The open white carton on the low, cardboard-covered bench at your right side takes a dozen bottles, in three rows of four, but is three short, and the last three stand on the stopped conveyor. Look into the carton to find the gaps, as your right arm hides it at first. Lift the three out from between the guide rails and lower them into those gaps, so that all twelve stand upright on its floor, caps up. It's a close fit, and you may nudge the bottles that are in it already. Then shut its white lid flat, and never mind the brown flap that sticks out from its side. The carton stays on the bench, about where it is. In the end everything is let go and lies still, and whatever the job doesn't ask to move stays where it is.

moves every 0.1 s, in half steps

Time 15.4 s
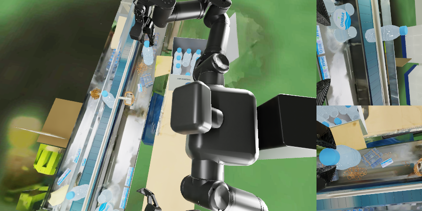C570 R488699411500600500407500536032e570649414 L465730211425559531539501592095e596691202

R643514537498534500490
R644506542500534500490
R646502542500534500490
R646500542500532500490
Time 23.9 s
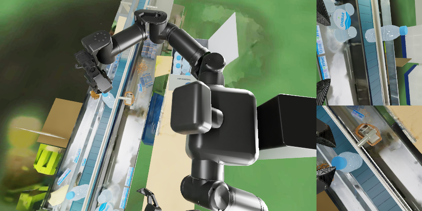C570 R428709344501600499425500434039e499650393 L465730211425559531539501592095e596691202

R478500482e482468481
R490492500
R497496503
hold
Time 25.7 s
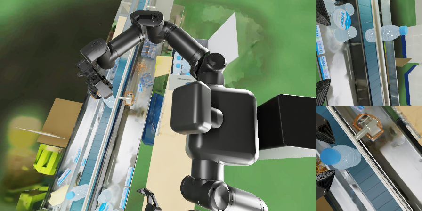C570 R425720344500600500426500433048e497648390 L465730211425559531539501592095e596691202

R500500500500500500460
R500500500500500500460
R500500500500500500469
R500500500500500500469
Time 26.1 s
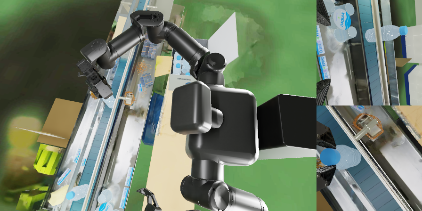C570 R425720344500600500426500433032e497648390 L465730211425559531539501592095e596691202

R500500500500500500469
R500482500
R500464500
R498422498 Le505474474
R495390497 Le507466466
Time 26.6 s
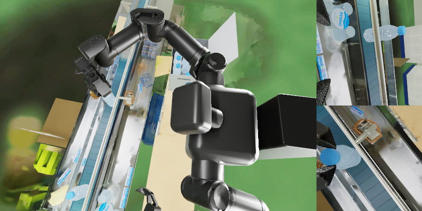C570 R427712344502600500426502433032e498644391 L465729211425558531539501592095e596689200

R492362500e505422495 L505506495
R494348501e506408490
R537386529503506514490 Le503466467
R586438549503512522490 Le503456458
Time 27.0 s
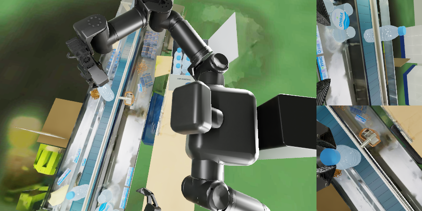C570 R432689346497600500424498435032e505633395 L465729211425558531539501592095e596685196

R623480568503516522490 L506506499
R627492569501518524490e657504593
R628506571500522518490e661518574 Le500466469
R621512576499528516490 Le500458463
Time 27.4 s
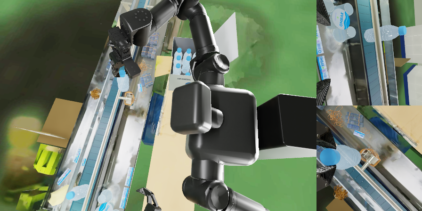C570 R457690360483599503416488447032e534635411 L465729211425558531539501592095e597681193

R608530581496540509490 L503504497
R602548582494550499490
R599546579493554495490 L498498500
R603538570492554493490 Le496466470
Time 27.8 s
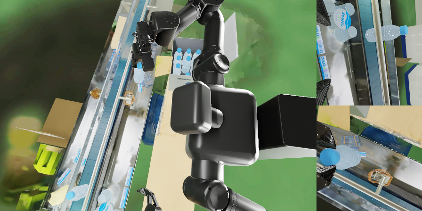C570 R478698376485599506403486480032e560646415 L465729211425558531539501592095e596679190

R606520563491554496490 L484498501500498502500e483478461
R611510558491554496490 L472502502500498502500
R610504556493554495490 L438492507504494507500
R610504556493554495490 L412488509504490511500
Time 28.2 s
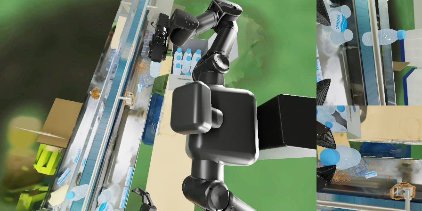C570 R501700388491600505402491519032e583655409 L457730210423557528535501594095e589682184

R608504556493554495490e622494439 L384484513505490515500
R613504559495556495490 L368484516508490517500
R615506559495556495490 L362480515508488517500
R615506557494556493490 L364480515508488517500
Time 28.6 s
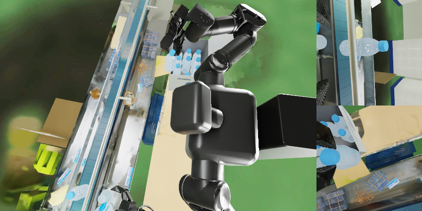C570 R523701400496600503416495555032e605654396 L431728212415548522526501597095e568698179

R604504553494550493490e579470420 L379482516505490515500
R594502547495546495490e564466427 L395486515505490513500
R569500536497534497490 L426488510504492509500
R546500525500522498490 L450490507503496505500
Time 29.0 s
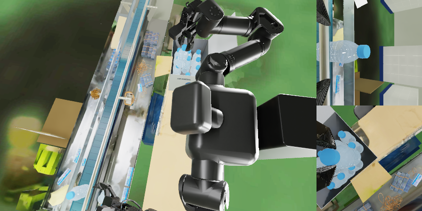C570 R539702408500600500434500575032e616649384 L413726214411541519520500598095e552706180

R523500511500510498490e514476481 L476494501
R509498504e506478490 L492498500
R504498501
hold
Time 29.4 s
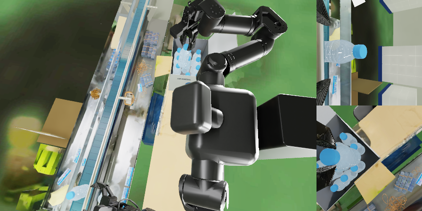C570 R541702409500600499436501577032e617647382 L411726214410540519520500598095e549707181

L499498496
hold
hold
hold
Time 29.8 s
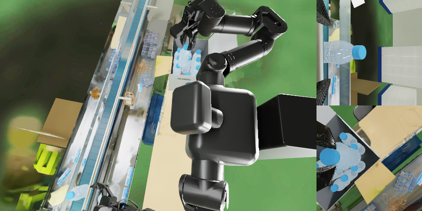C570 R541702409500600500436501577032e617647382 L411725214410540518520500598095e549707180

hold
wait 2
R498518498 L482510504
R493536497 L464520506
R486564485 L438532515
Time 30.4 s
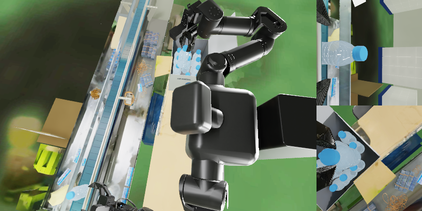C570 R540707409500600501437499578032e617647383 L406729214410540518519500598095e545707181

R479584478498500500490e486478519 L420540519
R480592472e479480527 L431532521
R488592474 L446520516
R492592481 L472508510
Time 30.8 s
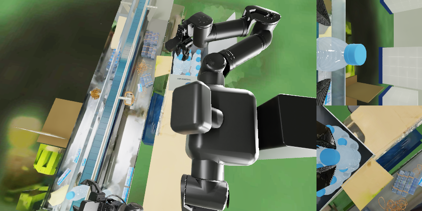C570 R535725406499600501437498578032e613646387 L394735217410540518519500598095e534710183

R499590488 L491500508
R508584498494500501490 L499498504
R510578500493500504490 L499498504
R511574504493502504490 L499498504
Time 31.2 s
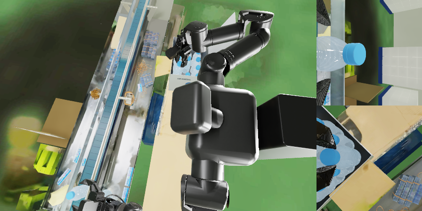C570 R536742406497600498437500577032e612649389 L394735217410540518519500598095e533710184

R509574504493500504490 L499498504
R507566503
R504556499
R497550497
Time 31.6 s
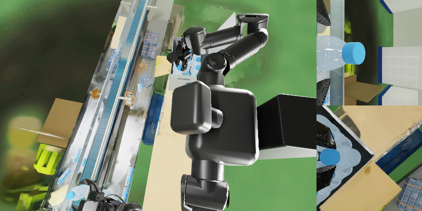C570 R537754407496600496437500578032e611652389 L394735217410540518520500598095e533710184

R497548497
R497550497
R497552495
R495546495500500498490
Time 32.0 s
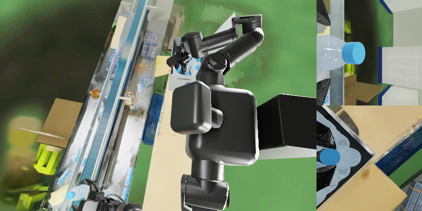C570 R537764406496600496437501578032e608655392 L394735217410540518520500598095e533710184

R495536497
R495528497
R497522497
R495512497
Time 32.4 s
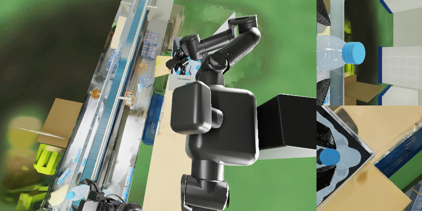C570 R537769406497600496437501578032e606658394 L394735217410540518520500598095e533710184

R496504499
R498504500
hold
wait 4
R500504500500500500514 L500500500500500500460
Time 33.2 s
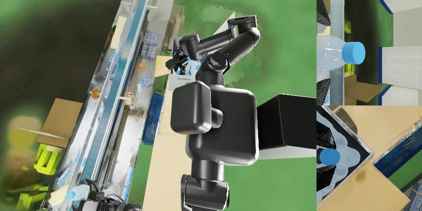C570 R537769406497600496437501578032e606658394 L394735217410540518520500598093e533710184

R500502500500500500508 L500500500500500500460
R502502500500500500506 L500500500500500500460
R502502498 L500500500500500500460
L500500500500498500460
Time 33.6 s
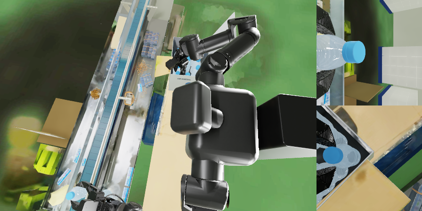C570 R537769406496600496437501578039e606658394 L394735217410540518519500598062e533710184

L500500500500498500460
L500500500500500500460
R500488498 L500484500
R500476500 L500466500
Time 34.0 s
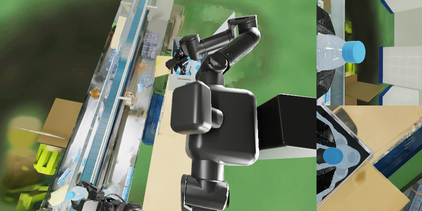C570 R536768406496600496437501578039e607657394 L394735218411541518520499598062e533710184

R500456500 L497426497
R502442502 L492388493
R500426502 L488352492500498508490
R500416502 L490340494500498508490
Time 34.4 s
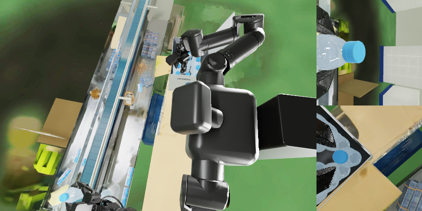C570 R536755406497600495437502577039e610653391 L395716218412543519520499598062e527708183

R500406502 L511366530498506509490
R500398502 L535400566500514508490
R487404497504484501500 L558452600501520504490
R473412489504470501500 L564476609501520506490
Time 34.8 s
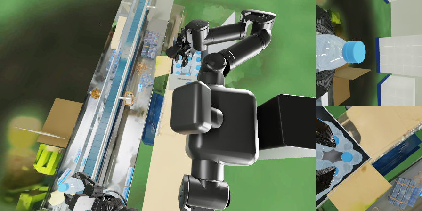C570 R535736405497600495431501572039e613647387 L404701233413540528530500595062e521709185

R470422484502466500500 L571494620501524504490
R466428485504464501500 L575502621500524500490
R463432481504462501500 L575498619500524500490
R463436479502462500500 L573496621500524502490e498506511
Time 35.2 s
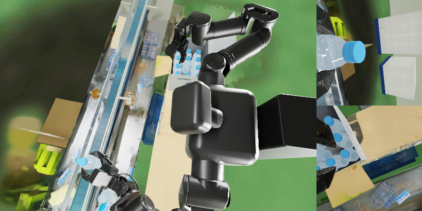C570 R528722400498600496414501552039e611644389 L419702258419541543546500589062e523712190

R461438480502460502500 L571494620501524504490e493504508
R457436483505460503500 L575498621500526502490
R457438479504462501500e468484531 L576496623500524502490
R451442474502462502500e459478538 L574494625502524502490
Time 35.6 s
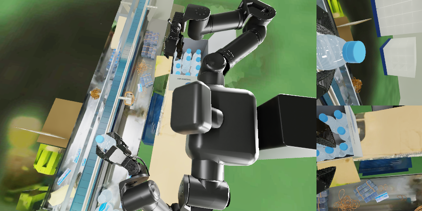C570 R520709395499600497403499525039e606643395 L434703282428541556561500579062e520714194

R452446469502460500500 L576492627502526502490e466506530
R450450466502460500500 L576494623502524502490e460502531
R442454457502460502500 L576498623500526502490
R438456452503460503500e422480547 L574498623502526502490
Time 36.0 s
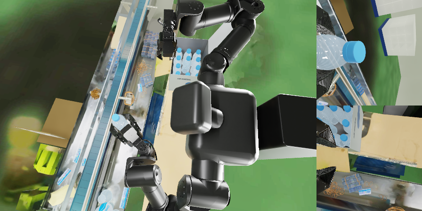C570 R509699387500600497400500497039e593642404 L450704307439540568574500567062e513716204

R434462443502460502500e408478548 L574496623502524502490
R434470439504460499500 L574500623500524500490
R429480429502462500500 L570510626500524500490e459496556
R426488424502464500500 L562522624502520502490e461490545
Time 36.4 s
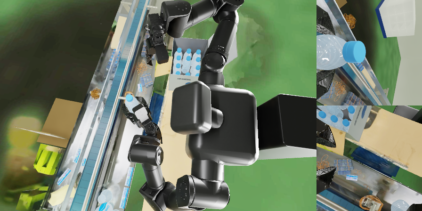C570 R496694375500600499404500471039e572641413 L464706333450540577584500554062e507717217

R433492425502466500500 L553542622500518502490
R437494428500470500500 L553552624500518500490
R446496440500476500500 L544550609500516500490
R454496449500478500500 L539544596500514500490
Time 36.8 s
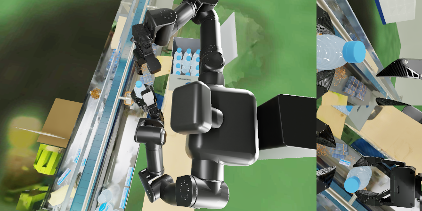C570 R483693362500600500412500453039e549644416 L474716356460540582590500544062e504717227

R467498460500484500500 L523530567500508500490
R477498470500488498500 L516518546500506500490
R488500484500494498500 L503504522e486492509
R495500495 L500494508e488494501
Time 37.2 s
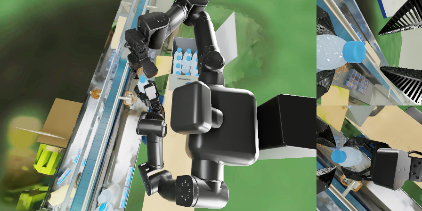C570 R479692357500600500415500447039e540646415 L477721364463541584592500540062e503716232

L494492501
L496494501
L496494501
L494494501
L496494501
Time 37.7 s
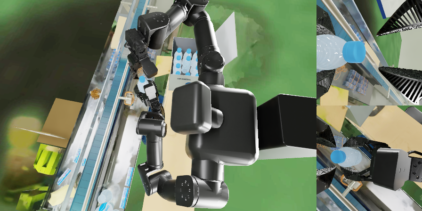C570 R479692357500600500415500447039e540646414 L477720364463540584592500540062e502716231

L498496500
hold
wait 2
R499512504500500500515
R497526507500500500515
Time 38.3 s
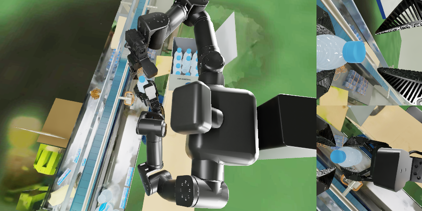C570 R479694357499600500415500447046e540646415 L476720364463540584591500541062e502716232

R499546506500500500511
R501558506
R507552503
R506542501
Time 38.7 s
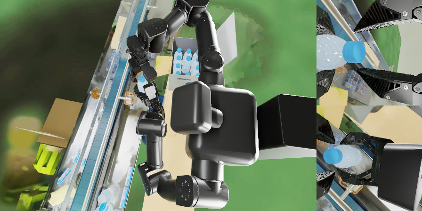C570 R478703358499600500415499447053e542648415 L476720364463540584591500541062e502716232

R504522499
R506508499
hold
hold
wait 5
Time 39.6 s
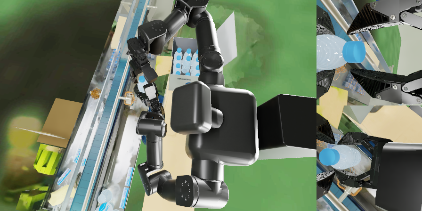C570 R479705358500600500415500447053e543648415 L476720364463540584591500541062e502716232

R500500500500502498460
R500500500500502500460
R500500500500500500460
R500500500500500500468
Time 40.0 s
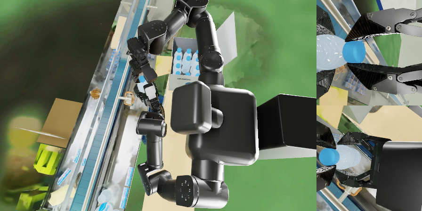C570 R479705358500600500415500447032e542648415 L476720364463540584591500541062e502716232

R500500500500500500468
R500500500500500500468
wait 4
L500500500500500500533
L500500500500500500533
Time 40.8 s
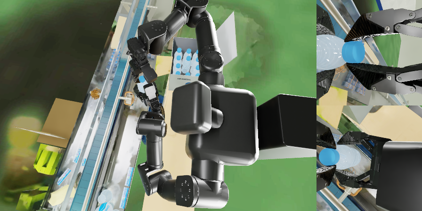C570 R479705358500600500415500447032e542648415 L476719364463539584591500541071e502716232

L500502498500500500530
L500508498498500500516
L502508498498500500505
L502508498
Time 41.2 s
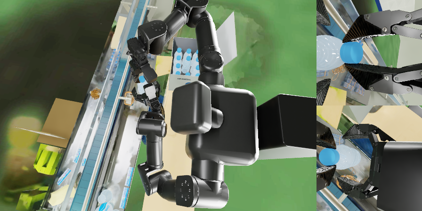C570 R479705358500600500415500447032e542648415 L476719364462539584591500541095e502716232

L502506498
L500504500
hold
R493496516 L507502486
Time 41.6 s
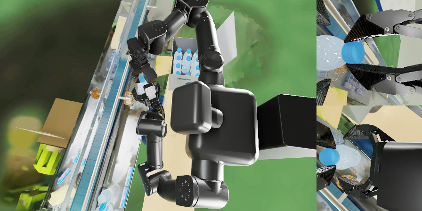C570 R479705358500600500415500447032e543648415 L476720363462539584591500541095e502716230

R486494530 L514500470
R495486560500510500490 L516500439500498500500
R508480582500518500490 L510500414502494500500
R547482586500536502490 L477500392502484498500
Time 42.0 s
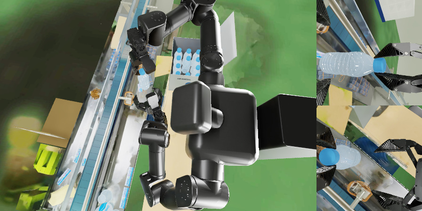C570 R480703370501600499411500455032e553645415 L478720349459539582590500544095e505716218

R586486578500550502490 L450500382500478498500
R608488575502552500490 L435496379500474500500
R606488573502552502490 L435498379502474500500
R606488573502554502490 L442498394502478500500
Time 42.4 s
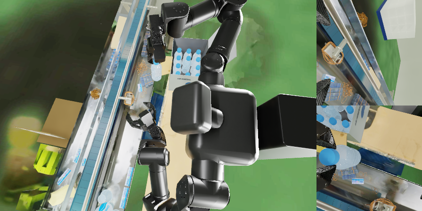C570 R501701385500600500401500489032e582639409 L465720325446539574581500559095e512714199

R608490573502554500490 L451502406500480500500e541482434
R607490571500554500490 L465498434500486500500e534490458
R609490570500554500490 L478500456500490500500
R609490570500554502490e602466392 L489498480
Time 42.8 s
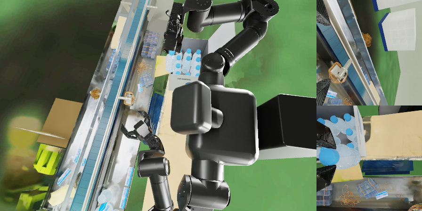C570 R522699399500600499403500526032e607636392 L459720313439539569575500566095e517711190

R609492569500554500490e583460390 L498500492
R614490574502556498490
R611492570502554498490
R599492560500548500490e531474426 L498496500
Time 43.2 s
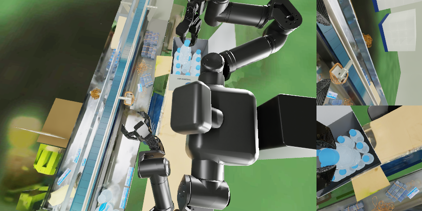C570 R543697413500600500420500559032e619631374 L459720313439539569575500566095e517711190

R587494553500542500490e519470439 L498496500
R566496539500530498490
R544498525500520498490
R521498512500510498490
